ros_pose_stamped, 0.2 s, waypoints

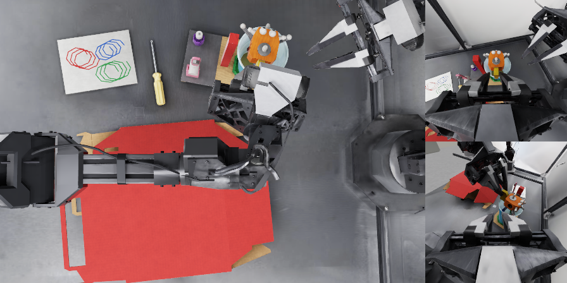R 183 -241 175, -35 84 -41, 89 43 14, 19. L 157 -136 174, 76 -13 -63, -20 -98 -4, 25. Camera 1 -9 867, 6 -7 -100, -2 -100 7
right_pose: {position: {x: 0.1832, y: -0.2409, z: 0.1752}, orientation: {x: -0.415, y: -0.731, z: -0.335, w: 0.426}}
right_gripper: {position: 0.0191}
left_pose: {position: {x: 0.1569, y: -0.1364, z: 0.1739}, orientation: {x: 0.898, y: -0.101, z: 0.427, w: 0.026}}
left_gripper: {position: 0.0249}

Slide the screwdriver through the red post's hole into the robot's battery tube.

right_pose: {position: {x: 0.1791, y: -0.2337, z: 0.1804}, orientation: {x: -0.449, y: -0.739, z: -0.336, w: 0.372}}
right_gripper: {position: 0.0198}
left_pose: {position: {x: 0.1383, y: -0.1214, z: 0.1966}, orientation: {x: 0.898, y: -0.106, z: 0.426, w: 0.040}}
left_gripper: {position: 0.0260}
